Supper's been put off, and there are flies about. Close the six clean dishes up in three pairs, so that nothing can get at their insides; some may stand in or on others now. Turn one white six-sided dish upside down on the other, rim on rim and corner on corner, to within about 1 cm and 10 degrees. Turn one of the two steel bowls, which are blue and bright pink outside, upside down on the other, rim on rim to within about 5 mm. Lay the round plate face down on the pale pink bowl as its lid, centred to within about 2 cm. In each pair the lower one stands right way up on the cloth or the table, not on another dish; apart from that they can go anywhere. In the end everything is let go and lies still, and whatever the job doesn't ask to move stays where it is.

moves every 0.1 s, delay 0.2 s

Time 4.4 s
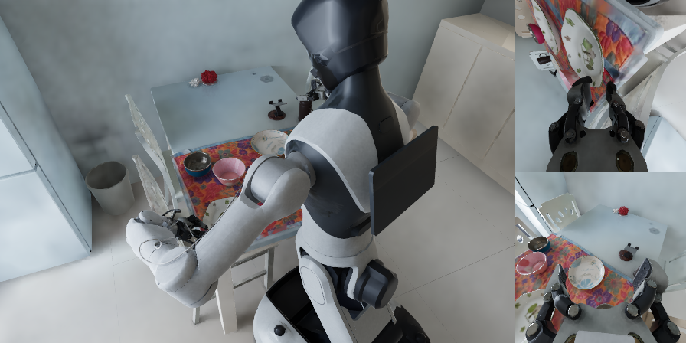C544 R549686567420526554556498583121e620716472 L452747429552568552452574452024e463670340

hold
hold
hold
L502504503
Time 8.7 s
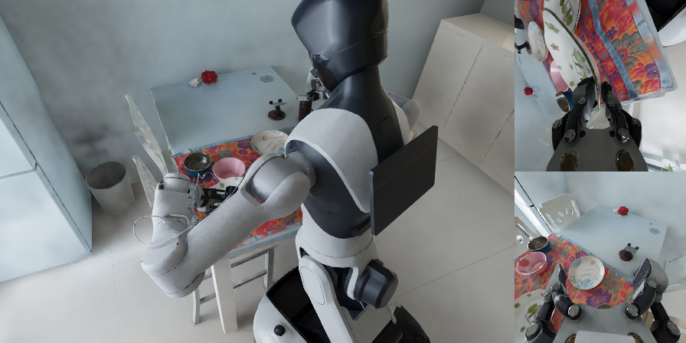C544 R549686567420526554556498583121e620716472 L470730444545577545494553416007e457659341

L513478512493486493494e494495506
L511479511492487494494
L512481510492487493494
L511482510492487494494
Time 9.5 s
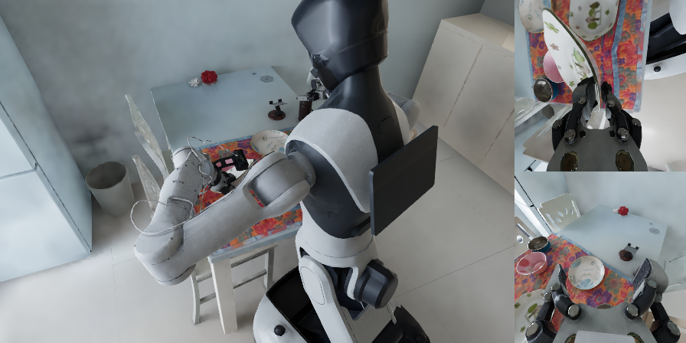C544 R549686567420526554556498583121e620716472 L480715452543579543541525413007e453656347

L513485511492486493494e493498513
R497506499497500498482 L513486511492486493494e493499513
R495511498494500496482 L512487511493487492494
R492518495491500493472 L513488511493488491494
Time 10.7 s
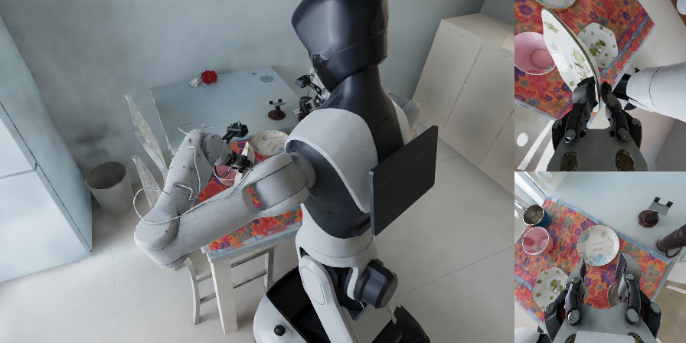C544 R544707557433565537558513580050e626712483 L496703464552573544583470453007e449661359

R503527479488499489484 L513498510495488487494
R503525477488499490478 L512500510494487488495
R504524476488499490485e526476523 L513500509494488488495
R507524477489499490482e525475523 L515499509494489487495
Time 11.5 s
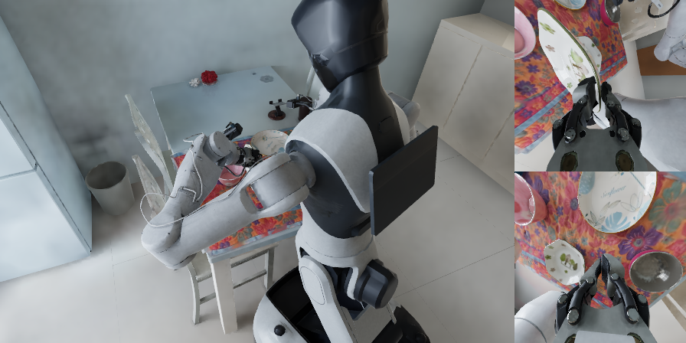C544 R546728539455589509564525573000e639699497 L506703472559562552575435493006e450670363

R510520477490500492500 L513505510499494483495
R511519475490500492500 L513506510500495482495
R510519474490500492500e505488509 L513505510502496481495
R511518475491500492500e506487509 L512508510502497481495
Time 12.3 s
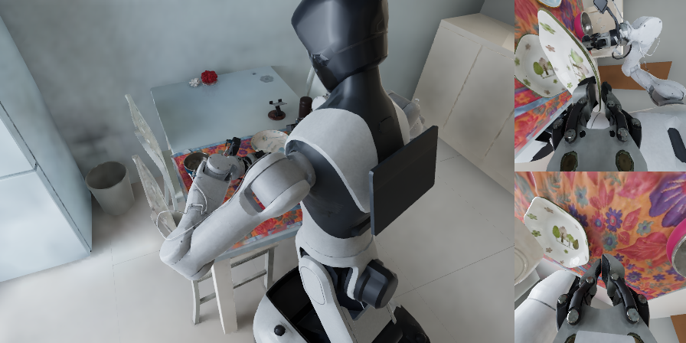C544 R553743519474595483569530565000e644690504 L516707480573529561535406503006e459684363

R504505492497500498500e506482512 L509508505500498489495
R504502501 L506507504501498492495e513514502
L506505505502498491495e514515502
L506507504501499491495
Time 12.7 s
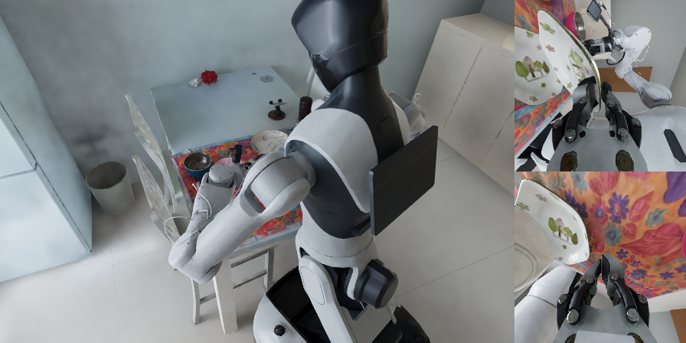C544 R555745515477595479570531564000e645687506 L519710483575516564519402502006e463689364

Re503485510 L504504504501499492495
Re504481512 L504503503501499495495
R502500503 L504503502501499495495
L504503503501499495495
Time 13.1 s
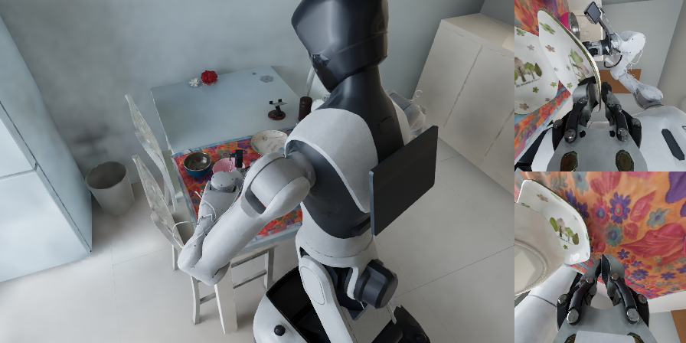C544 R555745515477595479570531564000e646684508 L520713484575507566509400502006e467694365

L504504503501499494495
Re503484509 L504503502501500495495
Re503485509 L503501501
R502500502 L501498500
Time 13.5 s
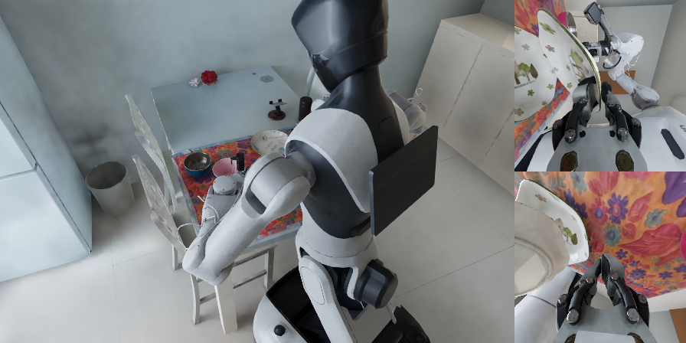C544 R555745515477595479570531564000e646682509 L522715485574502567502400501006e469696366

L501497500
L501497500
L501497500
L501498500
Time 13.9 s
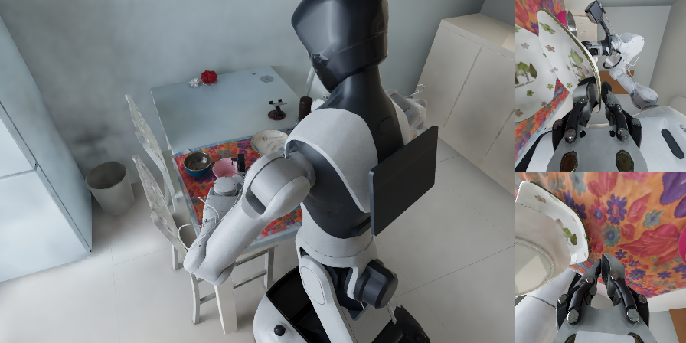C544 R555745515477595479570531565000e646680511 L522716485574501567501400501006e470696366

hold
hold
hold
hold
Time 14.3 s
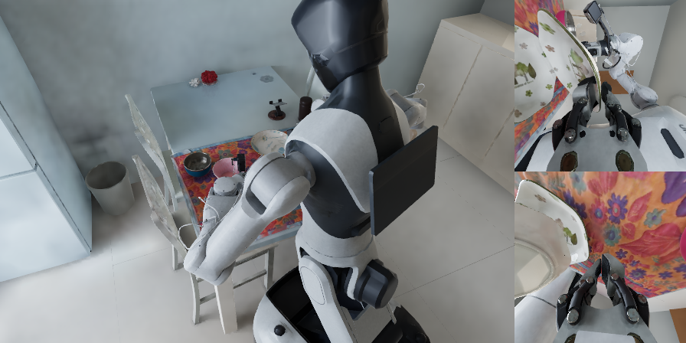C544 R555745515477595479570531564000e646679511 L522715485574501567500400501006e470696366

R498505499 L499503498500497500495
R495509497 L497506496500495500495
R491516495500499500500 L497515494500496500495
R488520494500498500500 L497520496500497500495
R488521492e488508503 L498523498
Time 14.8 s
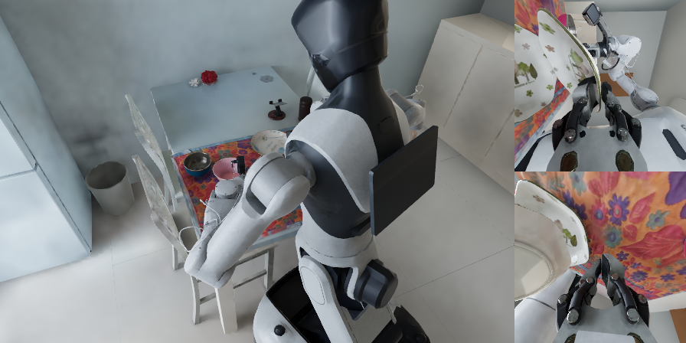C544 R554748515478595479570531565000e645681511 L522717484572500570500400500006e471697364

R488519492500498501500e489506503 L499522499
R491515494 L500516500
R492512494 L500511500
R495508496 L500505499499500501514
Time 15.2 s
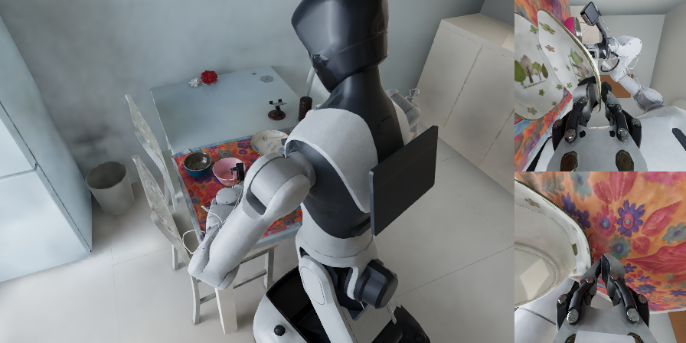C544 R549756512478595479568531566000e641684512 L521724484570500571500400500006e473698364

R497505497 L499503498498501502508
R498503498 L497504496496501504515
R499502499 L495505496495501505509
Re499495505 L493507494494501506515
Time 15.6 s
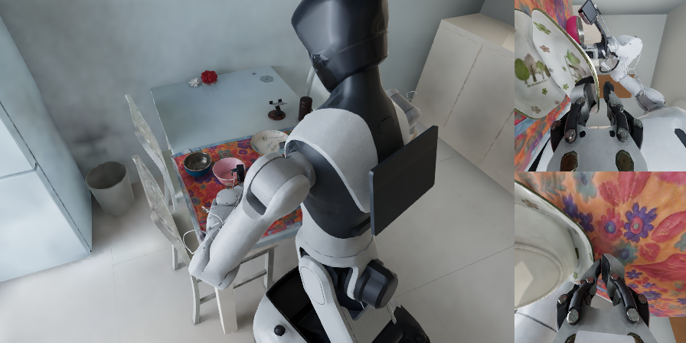C544 R548758510477595479568531567000e639686511 L521726483570502571501400502016e473698364

Re499494506 L492510493494501507510
L491512492493500508518
L490513492492500509514
L491512493492500509523
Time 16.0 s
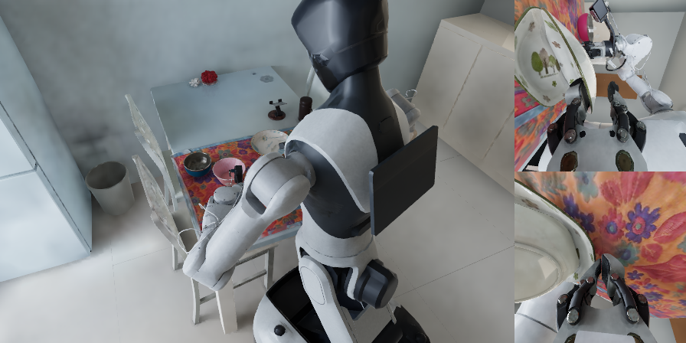C544 R547759510477595479568531567000e639685512 L519728481571513569509401510034e470695362

L493512495492500509516e496495496
L495512495491500510522e497496498
L495512496491500510515
L495513497492500509521
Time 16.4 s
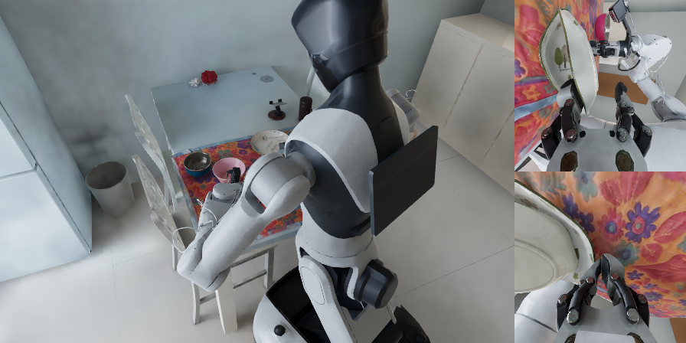C544 R547759510478595479568531567000e639685512 L516733478568530567521405522061e467692360

L496514498492500509514
L497516499492500509517
L498515500493500508511
Re499495504 L500516501494500506514
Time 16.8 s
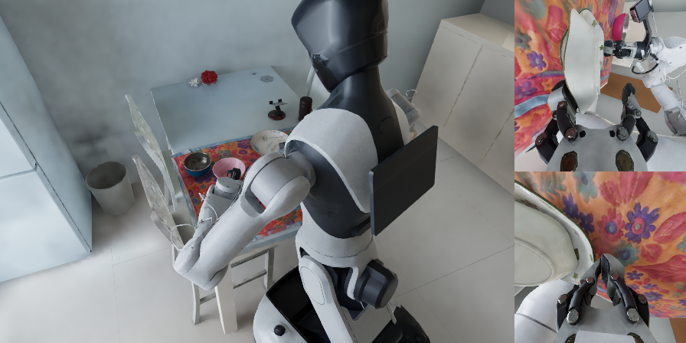C544 R547759510477595479568531567000e639685512 L515739477563546562532411533085e466691361

Re499495504 L502516503495500505509
L505516506496500505508
L508515509496500505500
L510513511495500505500
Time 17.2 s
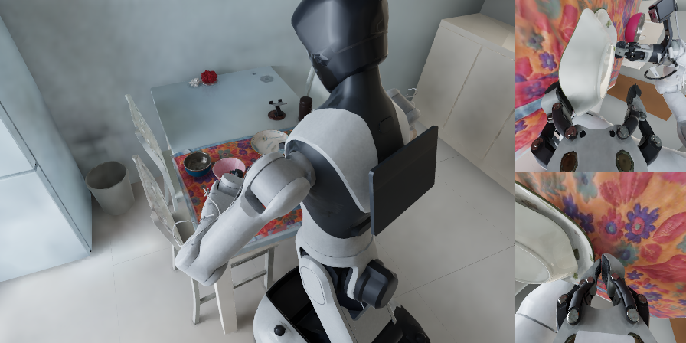C544 R547759510477595479568531567000e639684513 L516744478559556558539417539101e466692365

L510512512495500505500
L505507508498500503500
L504507506496500504500
L504510506494500507500
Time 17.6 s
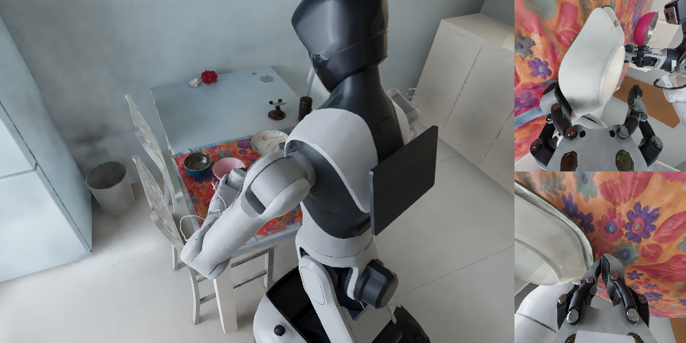C544 R547759510478595479568531567000e639684513 L520748482556562555544421544104e468696371

L504506506496500505500
L503505504496500505500e505505511
L503507504495500506500
L503505505495500505500
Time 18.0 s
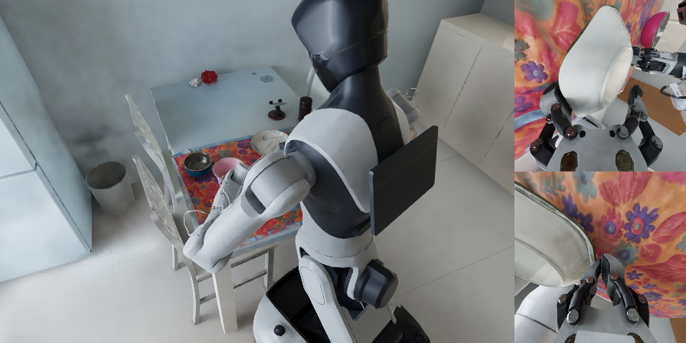C544 R547759510478595479568531567000e639684513 L522751484552569551549427549104e468697376

L502506504495500505500
L502506504495500506500
L502505503496501505500
L501503502497501504500
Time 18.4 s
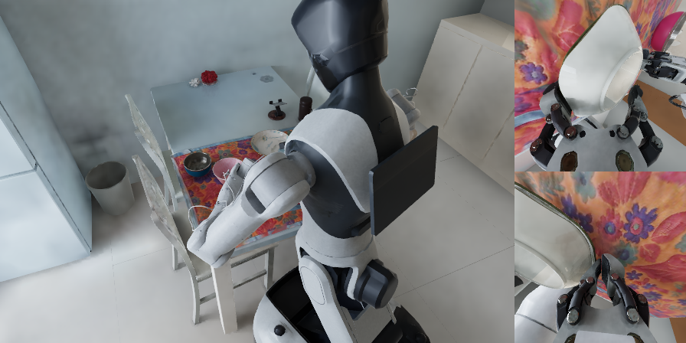C544 R548759511478595479568531567000e639684513 L523753485546576545553435554104e470699381

L501504502497500504500
L501502502498500503500
hold
hold
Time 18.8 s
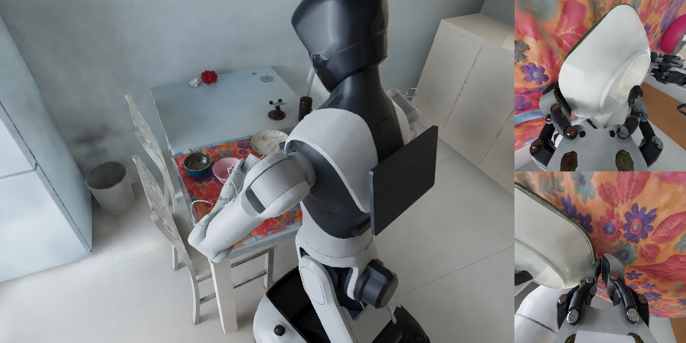C544 R548759511478595479568530567000e639684513 L524755486542581541557441557105e470699385

R499499498
R499499498
R499499498
R499499498
R499500498
R501499500 L498500499
R502499501499499500500 L495500496
R504493503499498500514 L491498493501501500500
R506487506499499499511 L488497490
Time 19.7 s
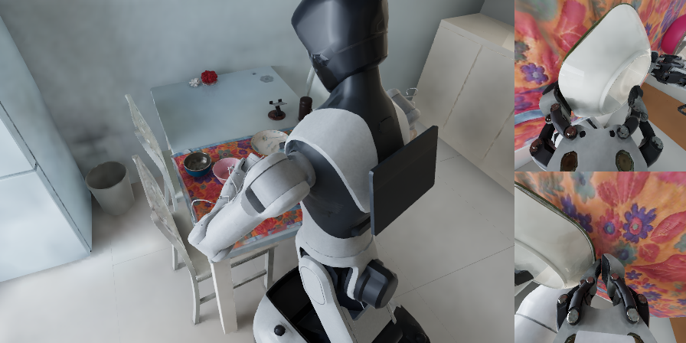C544 R548759511478595479568531567000e639683514 L524755486542581541557441557105e469698385

R505478508500500500519 L488490490501500499500
R504471507501500500511 L490482492503500497500
R499471508501500501512 L487478495504499497500
R492474508501499502507 L485477496503498498500
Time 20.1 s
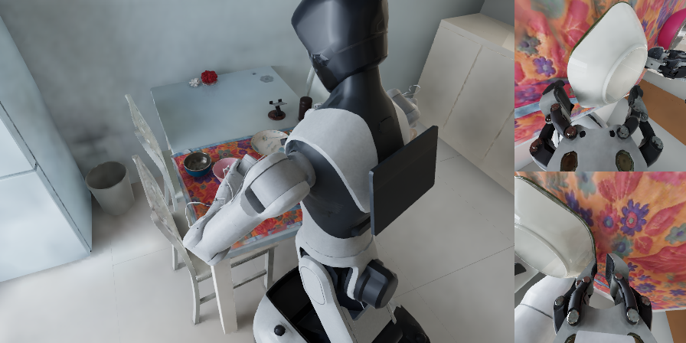C544 R550752512478595477567532567017e640681515 L521750483545579543557438554105e467696381

R483482511502499504508 L478484497502498501494
R475488512502499506505e487500508 L471492498501498503494
R471493513502498506508e484503508 L465498500500497504492
R469494515503498506506 L461500502499496505495
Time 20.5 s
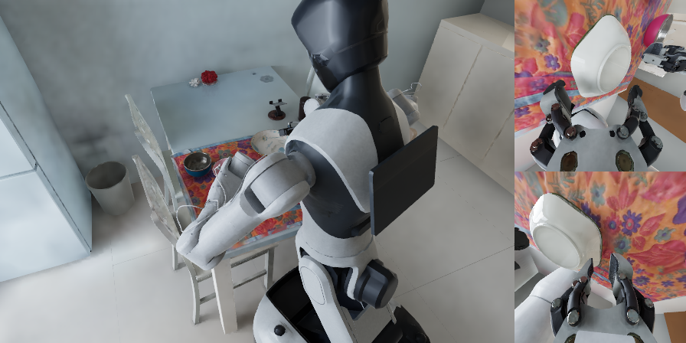C544 R545744515475594478565533568028e639679517 L515742481546575547554434552102e464693376

R467494514503498508510 L460502502499496506492
R468494514503498509507 L460501502499496507494
R469494514503498509511 L459502502499496507492
R468493515503497510508 L459502503499496507494
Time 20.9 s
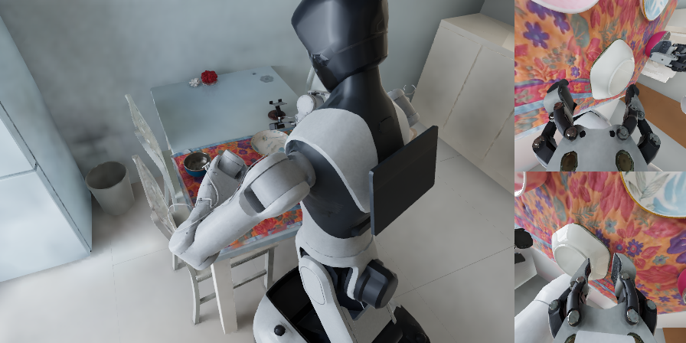C544 R532741520466592480559537572039e632681519 L502741482540578548556438555093e460689374

R468493514503497511513 L459501503499495507491
R468492515503497511509 L459500504499495508494
R469492515503497512515 L459501504499495508491
R469491515504497513511 L460501504499495508494
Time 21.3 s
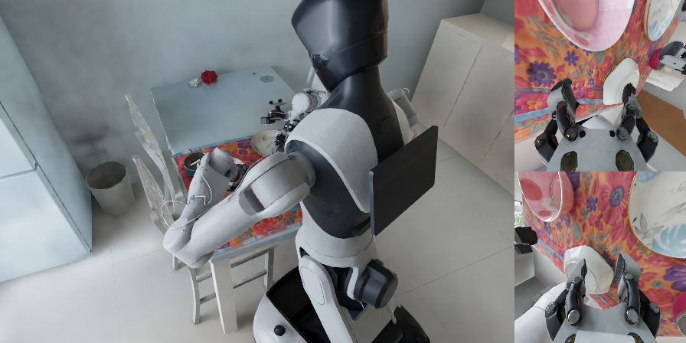C544 R519738525453586482549542576053e626684519 L487741483531581549558443558084e457685373

R471490514504496514518 L460501504499495508490
R471489514504496515513 L460501504499495508493
R475490514505496516518 L459501504498495508490
R479491512505496517512 L460501505498495508493
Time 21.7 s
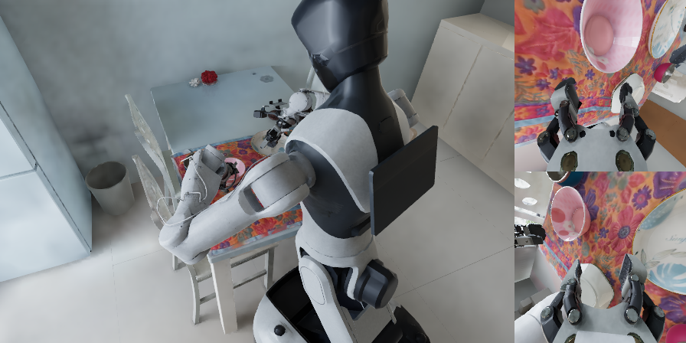C544 R506734530437576483534547582073e622687519 L473741485519584551560449562073e455683374

R486492509504496516518 L460500506499494509488e499499507
R490492508504496516512 L462501506499494509491e500501507
R495492506505496516518 L463500507499494509487
R500493505505496516513 L462500508498493510491
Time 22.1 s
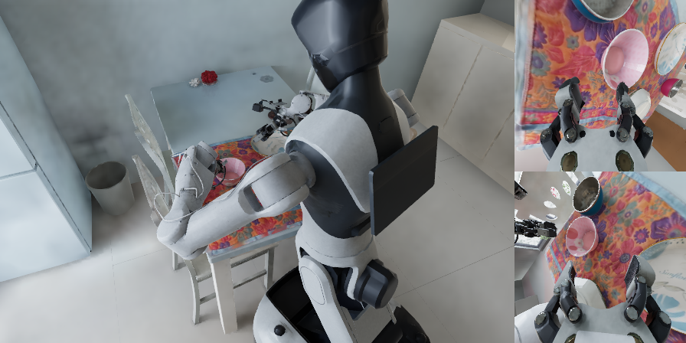C544 R497728534421559483516547587094e622689517 L458741488506586550561457566060e454681377

R506493503504495515518 L462500510498493511486
R511494502504496515511 L463500511499493512489
R516493501505496516507 L464499513499492513488
R520494498504496515500 L466499514498492513493
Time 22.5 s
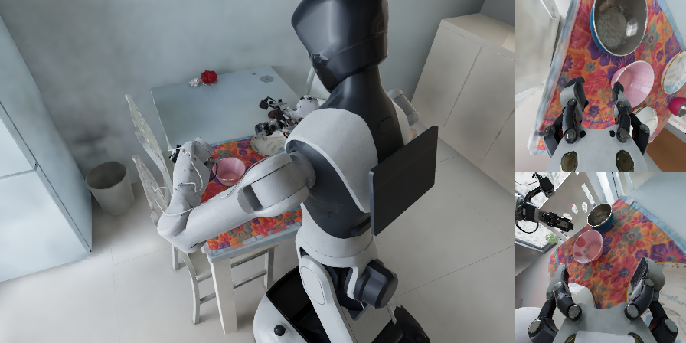C544 R497722535410538480497542591116e626690515 L444741492490586549561466572044e453681382

R525495497504496515500 L469499517498491514500
R529494495504496515500e519504486 L471499519498490515500
R532496494504496513500e520502486 L481499522498491515500e513510533
R533496493504496513500 L487498523498491516500e530527534
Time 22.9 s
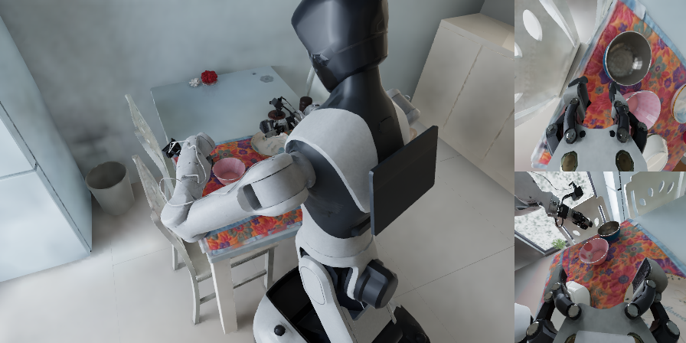C544 R505717533405516475481533593119e633691511 L431740499468583545557479580036e455682391

R533497492503497511500 L497500519499493511500
R530499493502498508500 L504506511499493505500
R521500495501499504500 L501505504499495503500e523516512
R517500496501499503500e512488502 L501505500
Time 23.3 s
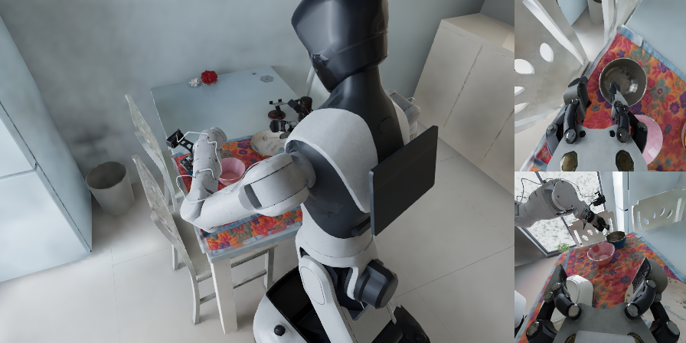C544 R518714529405500470470523593119e640691507 L427738508447575540552492585036e464689403

R516499494501499504500e511485505 L497503497
R515502495501499502500 L496501497
R512502496501499501500 L496501497e510508501
R510502497501499501500 L496501497e513510501
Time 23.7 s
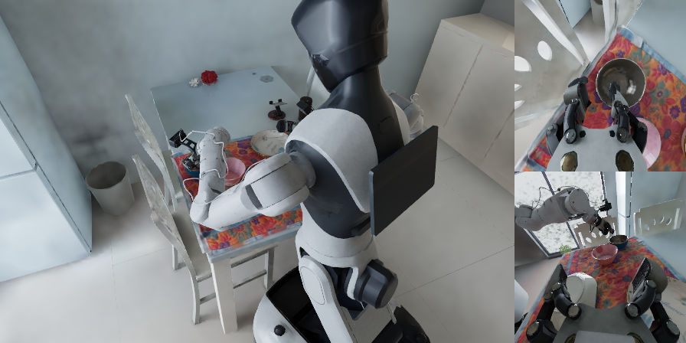C544 R525713528405494468468519593119e645687506 L428739509445574538550492586036e469693406

R508500498 L501504498
R508500498501500501500e504488507 L499501499
R508500497e504486508 L498499499
R508502497501499500500 L498499499e514509502
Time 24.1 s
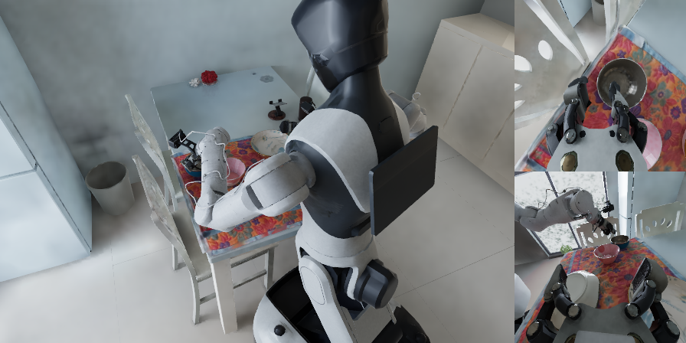C544 R528712526406491468466518593119e647685506 L428740509445575538549492587036e472695406

R506501498501499501500 Le517511503
R504502499 L503503499
R502502500e500495504
Re500495504
